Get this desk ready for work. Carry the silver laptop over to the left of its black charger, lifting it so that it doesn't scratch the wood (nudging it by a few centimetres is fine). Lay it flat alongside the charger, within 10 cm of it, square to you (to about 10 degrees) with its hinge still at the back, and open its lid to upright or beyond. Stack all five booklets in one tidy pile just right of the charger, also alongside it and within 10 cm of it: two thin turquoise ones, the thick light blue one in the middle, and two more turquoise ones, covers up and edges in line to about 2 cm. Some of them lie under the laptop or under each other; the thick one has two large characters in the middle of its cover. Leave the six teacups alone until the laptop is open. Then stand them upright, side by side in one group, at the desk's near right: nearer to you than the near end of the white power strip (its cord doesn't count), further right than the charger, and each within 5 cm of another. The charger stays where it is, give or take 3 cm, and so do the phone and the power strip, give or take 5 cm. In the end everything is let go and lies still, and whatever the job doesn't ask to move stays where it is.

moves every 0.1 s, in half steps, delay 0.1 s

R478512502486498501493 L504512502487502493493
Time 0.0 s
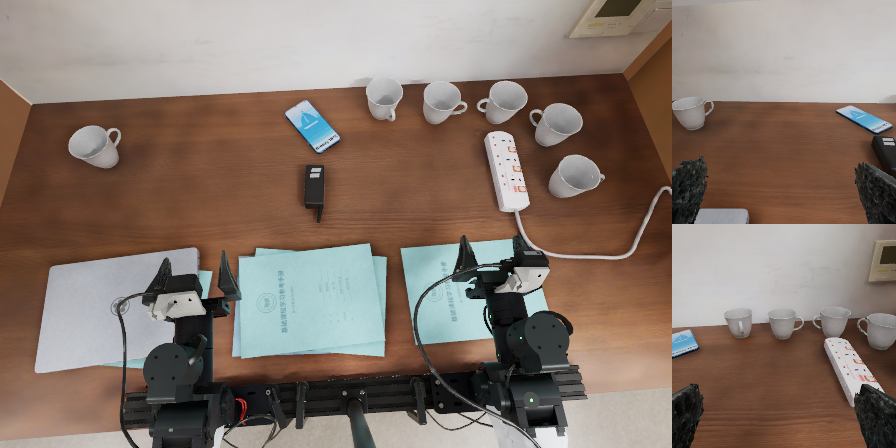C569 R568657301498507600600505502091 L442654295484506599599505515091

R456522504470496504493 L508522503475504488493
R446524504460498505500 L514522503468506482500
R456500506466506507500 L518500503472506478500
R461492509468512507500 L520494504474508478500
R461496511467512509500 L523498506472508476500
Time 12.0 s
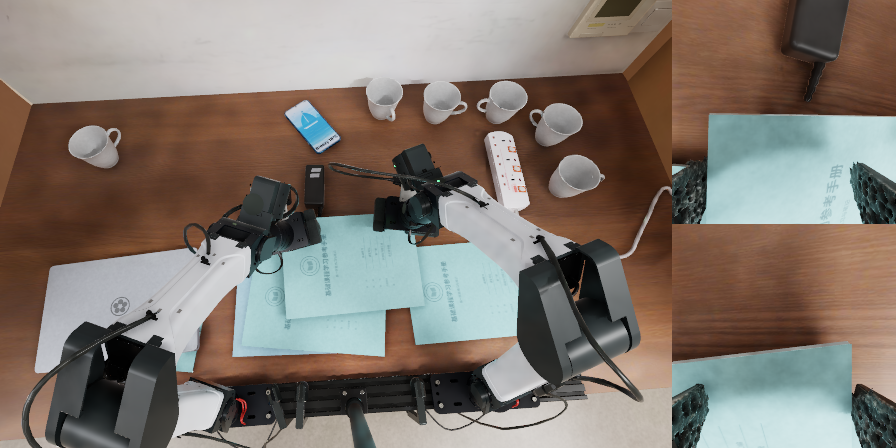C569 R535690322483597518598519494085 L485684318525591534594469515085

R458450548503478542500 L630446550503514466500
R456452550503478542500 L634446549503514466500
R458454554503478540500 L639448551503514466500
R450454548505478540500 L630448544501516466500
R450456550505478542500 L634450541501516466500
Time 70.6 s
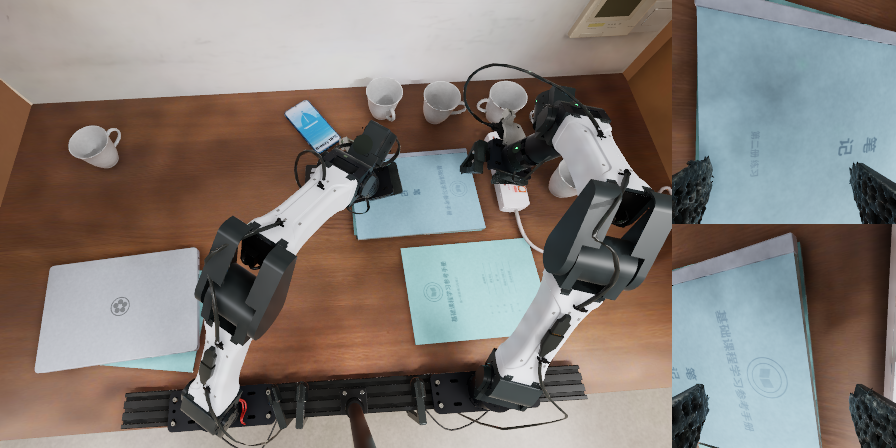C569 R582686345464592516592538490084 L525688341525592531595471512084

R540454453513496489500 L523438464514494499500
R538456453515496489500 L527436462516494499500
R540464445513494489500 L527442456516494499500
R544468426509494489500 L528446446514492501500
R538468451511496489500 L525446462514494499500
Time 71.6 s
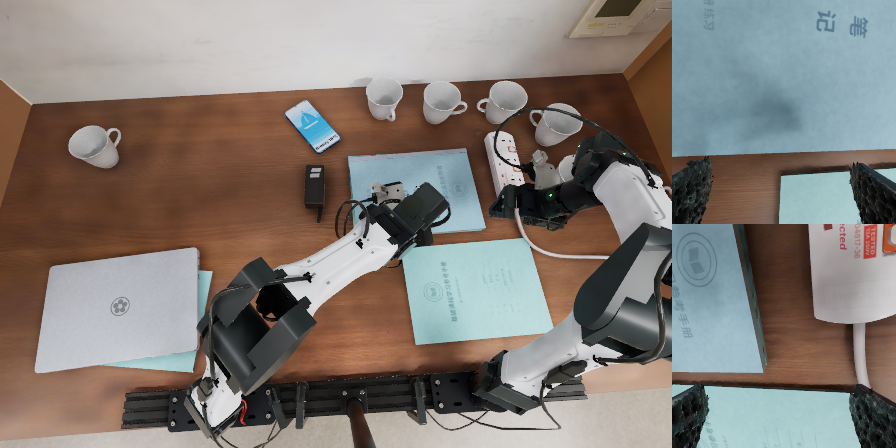C569 R595684320471594517595531491084 L538688314516592536597479509084

R532482453511494489500 L522456468512492497500
R532484447509496489500 L520456470512492497500
R531482455509494489500 L520458468510494497500
R525482466509494491500 L512460475510494497500
R522482472509494491500 L507460483510494497500
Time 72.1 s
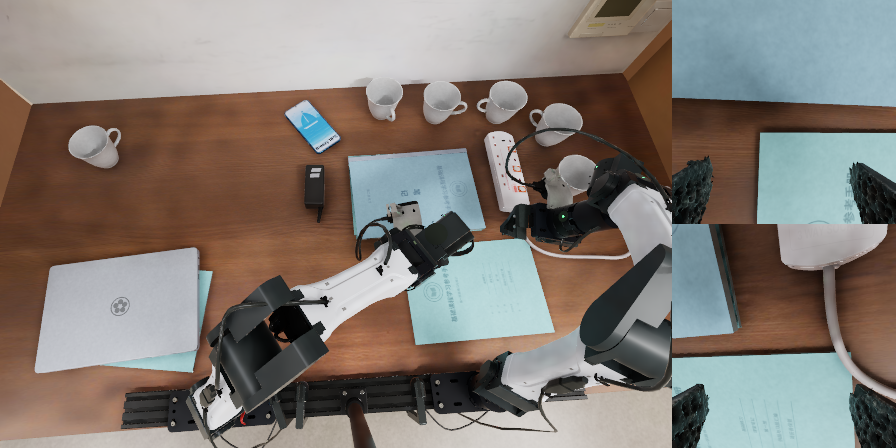C569 R599685312474595517596528493084 L543688307514591539598481510084

R518482476509496491500 L503462488508494497500
R516480479509496491500 L505460490508494495500
R516480481509496493500 L505460492508494495500
R516482481509496493500 L505462492508496495500
R516482481509498493500 L505462492508496495500
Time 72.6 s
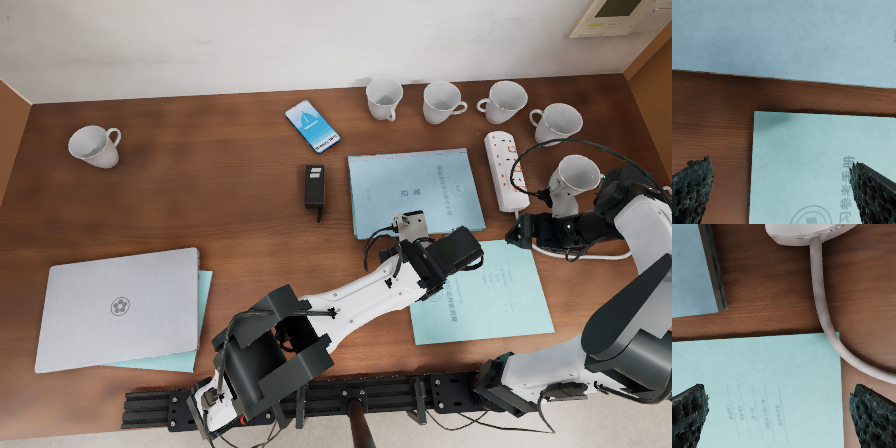C569 R601686308475595517596526494084 L544688303512591540598482511084

R515482483507498493500 L503464492508496497500
R513480489507498493500 L502464498506496496500
R509480493507498493500 L500464502506498496500
R507480493508498495500 L498464506506498496500
R508480495508498495500 L498464506506498496500
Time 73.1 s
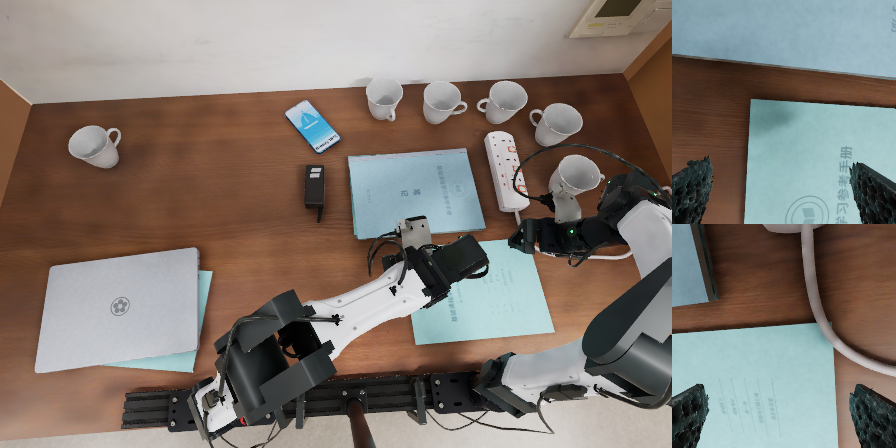C569 R602686306476596517597525494084 L545688301511591541598482511084

R508480495510498495500 L498464506506498496500
R508480495508498495500 L496464506506498496500
R506482498508498495500 L498464506506498496500
R502490500 L500470506504498496500
L500484504
L502494504
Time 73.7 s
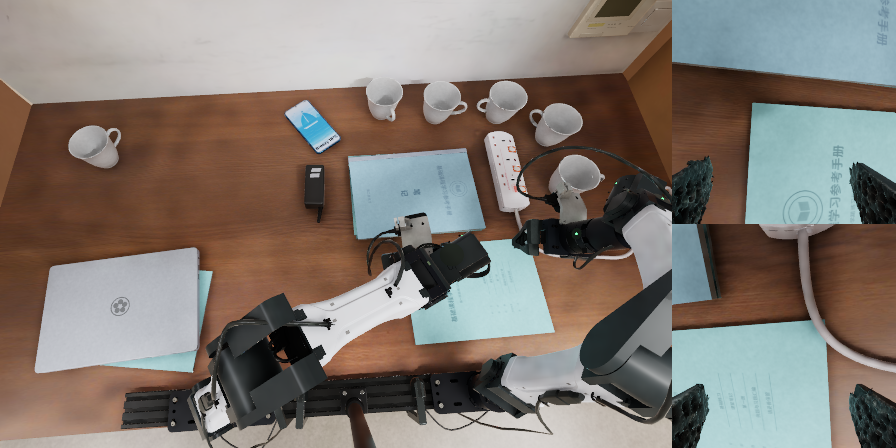C569 R603684305478595520597523496084 L544684301512590543597481512084

L504496504
L504496504
L504496504
L506496502
L506496502
L504496502
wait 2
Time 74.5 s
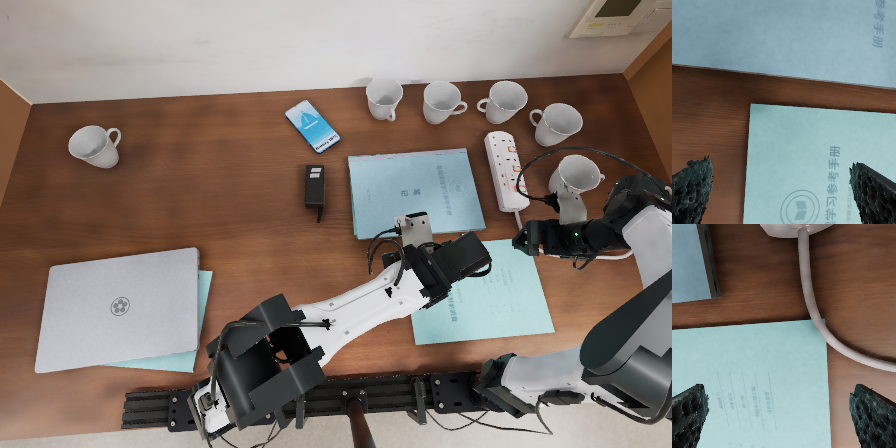C569 R603684305478595520597523496084 L545683302513589543597480512084

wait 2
R498522496 L508524495
R495540490 L511542491
R493540487 L511548491
R493538487 L503564486498500506500
R495536492 L497576484497500508500
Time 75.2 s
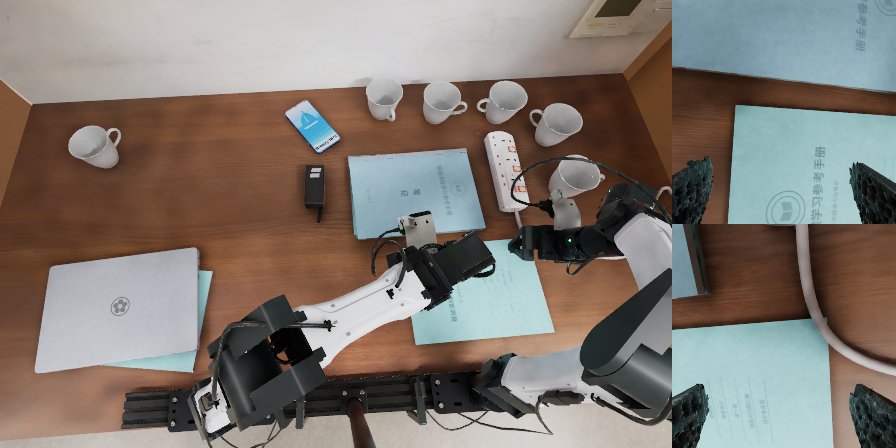C569 R603689304479595522597522496084 L549683302517588545596476512084

R495536490 L491578483495500510500
R493534491494500504500 L487576483495500512500
R493532491494500504500 L487568485495500510500
R493534493494498504500 L485566487495500510500
R495536492495498506500 L483566487495500510500
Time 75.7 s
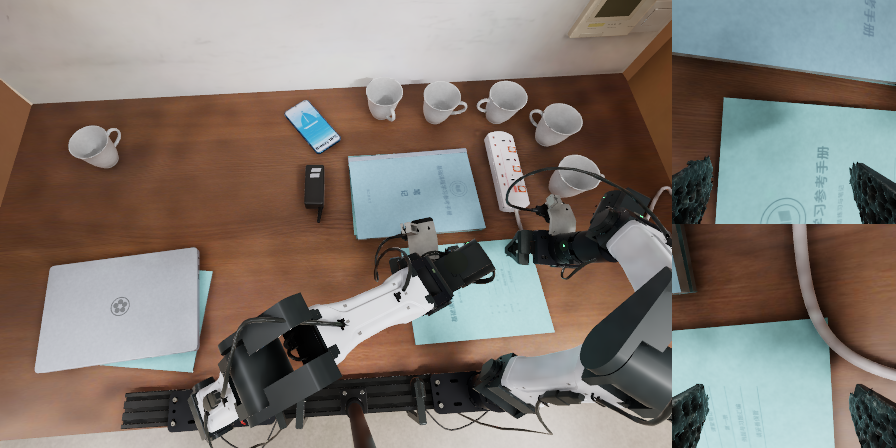C569 R602693304480595523598521496084 L550689301517588545596475512084

R495536492493498507500 L483566487495500510500
R493534493492498505500 L481566487495500512500
R494526495494498504500 L481560487495500512500
R494522495494500504500 L483554487495500510500
R494520495494498504500 L483548487497500510500
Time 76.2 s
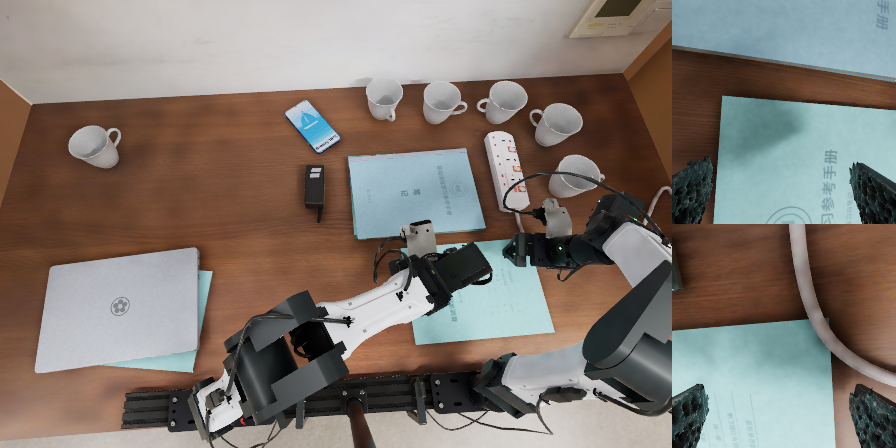C569 R603695303480595523598522496084 L550692301516588544596476512084

R494518495494498504500 L483548487497500510500
R494518495494498504500 L483548487497500510500
R494518495494498504500 L481548487495500510500
R494514495494500504500 L483540489495500508500
R496508498 L492522495
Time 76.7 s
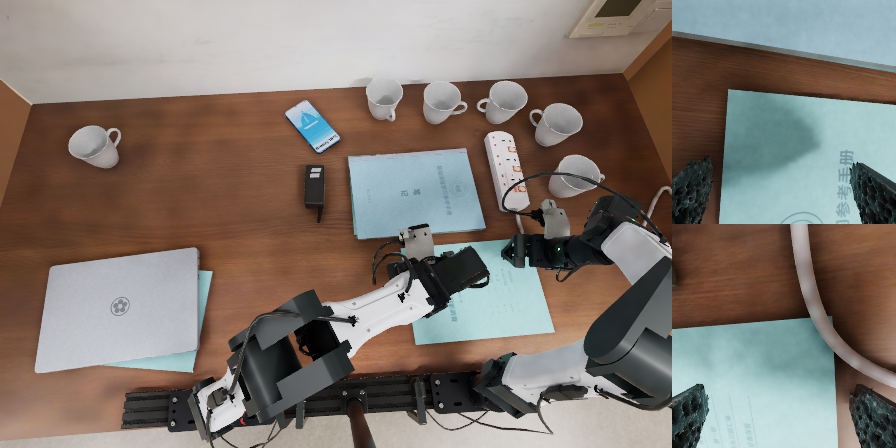C569 R602697303478595521597523496084 L548697300513589543597480512084

R498504498 L498506498
R498504498 L498506498
L498506498
L498506498
L498506498
L498506498
L498506498
R490502499 L506504498
R482500497 L514502499
R472500496498500506500 L528496496498502496500
R457500493499500510500 L542488493497504492500
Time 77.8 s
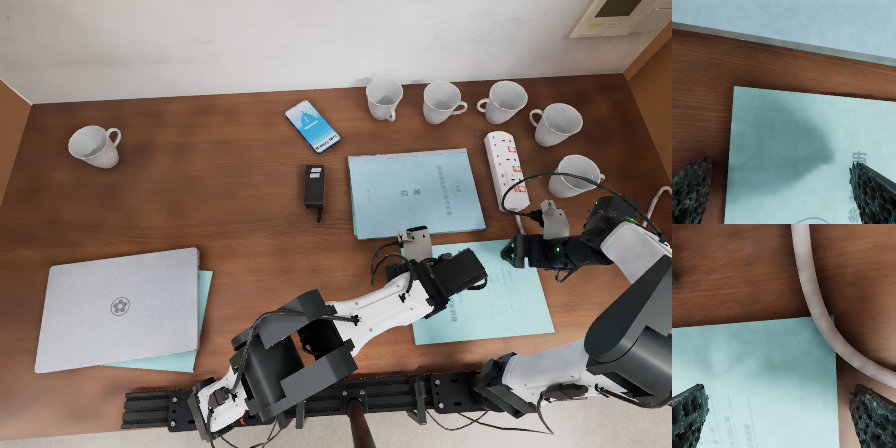C569 R602697303478595521597523496084 L548697300512589544597480512084

R449500492499498516500 L549484490497506486500
R447502490499500518500 L551480488497506484500
R447502492500500520500 L549476490497506484500
R447502492500500520500 L549476490497506484500
R443502493498500522500 L555474490495506482500
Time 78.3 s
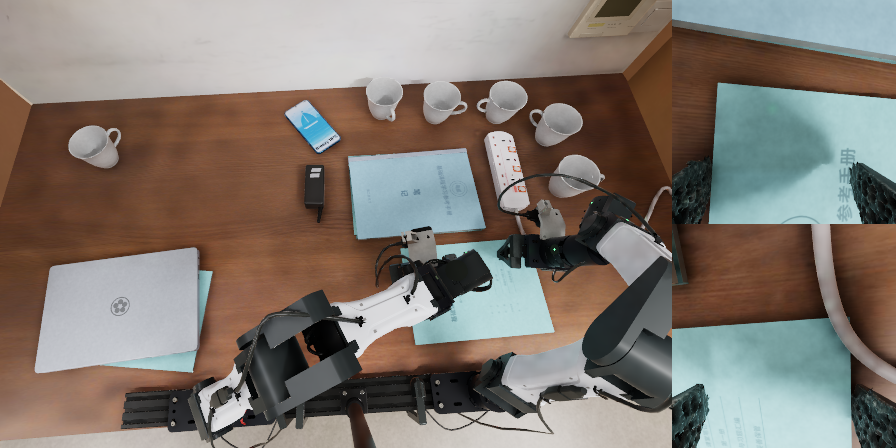C569 R600697303478595522597524497084 L550697300513589544597480512084

R439502491498498524500 L561470487494508480500
R433502491498498526500 L565468487496508478500
R429502490498498528500 L571466484496508476500
R423502490498498530500 L575462484496510474500
R423502490498498530500 L575462484494510474500
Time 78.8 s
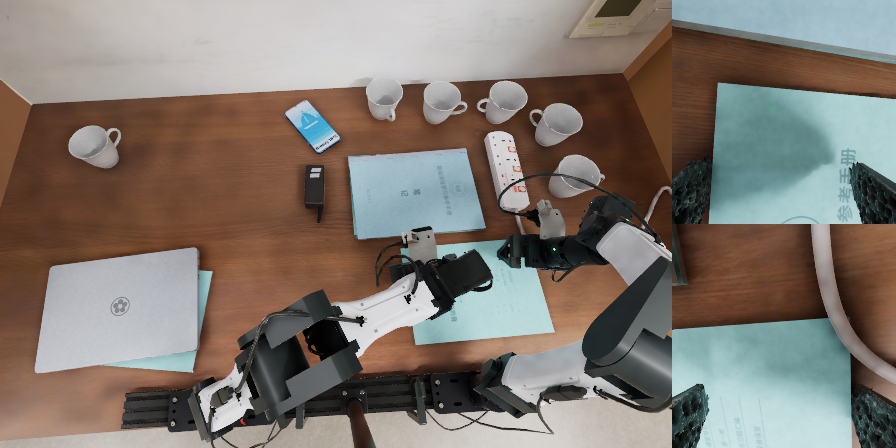C569 R600697303478595522597524496084 L550697300513589544597480512084

R423502490498498530500 L575462484494510474500
R423502490498498530500 L575462484494510474500
R423502490498498530500 L575462484494510472500
R423500490498498530500 L575462484494510472500
R423500488501496532500 L575462484494510472500
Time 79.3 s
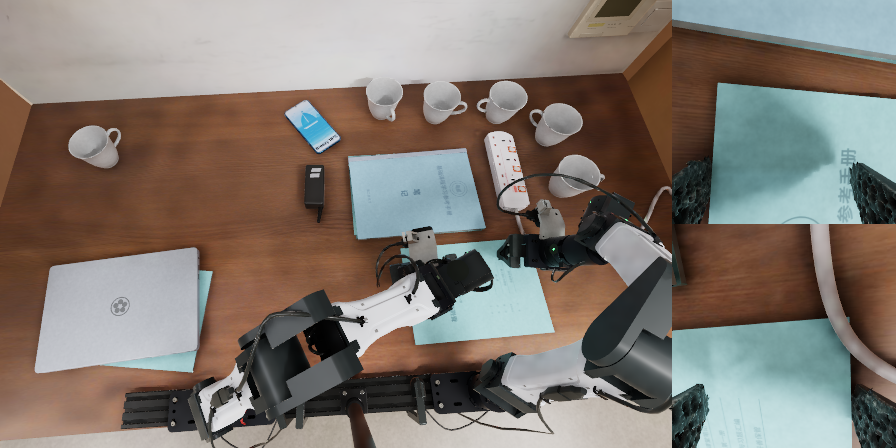C569 R600697303478595521597523496084 L550697300512589544597481512084

R423500488501496532500 L575462484494510472500
R423500490501496532500 L575462484494510472500
R423500490499496532500 L575462484494510472500
R413494489501496532500 L563456483496510472500
R401486490501496532500 L553448484496510472500
R389470491501496532500 L537436485496510472500
R377454492501496534500 L523420486496510472500
R374434500505498536500 L519402490496510470500
R378424506507498536500 L524384494495512468500
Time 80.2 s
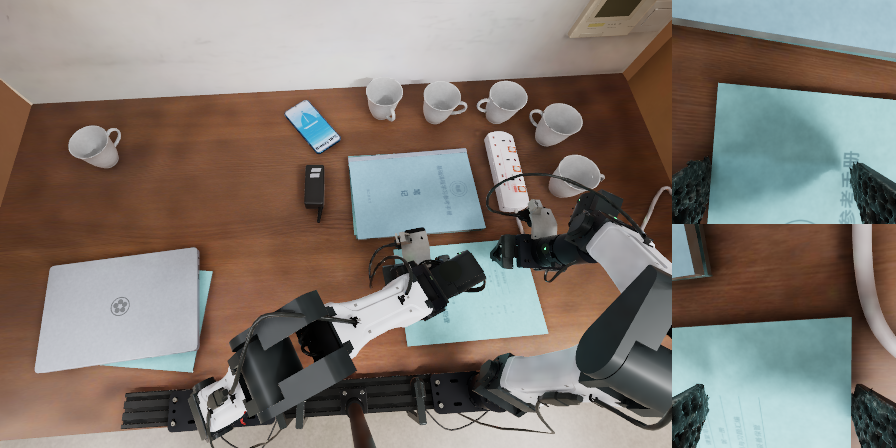C569 R593694302479596519598522498084 L544697299509590543598484513084

R382428528507500534500 L527372516499514466500
R384430552509500533500 L531366540503516462500
R400442548509500533500 L549376534505516461500
R402454552505502534500 L554386542505518461500
R401466562503500534500 L556396550505520461500
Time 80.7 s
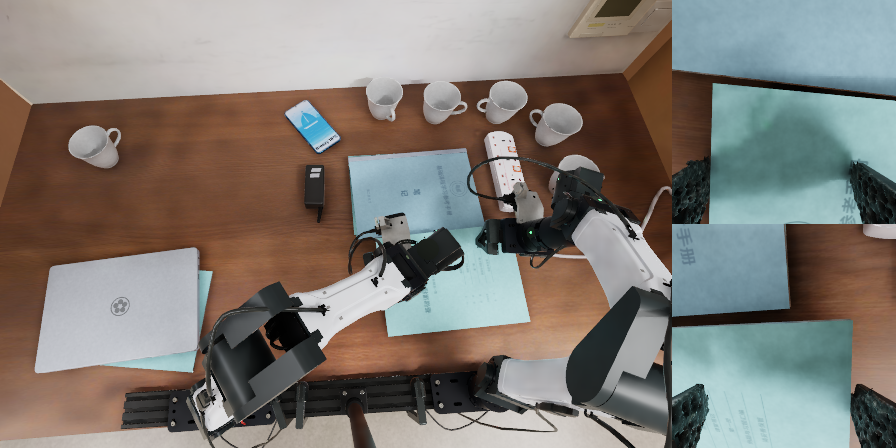C569 R585686308478596520597522498084 L535692305507591540598486515085

R401468564503498534500 L558396553507520461500
R401470566503498532500 L561394565509520461500
R404468574503498532500 L566392577511520461500
R412468555504498530500 L573392562513520461500
R417472537502498530500 L580402548511520463500
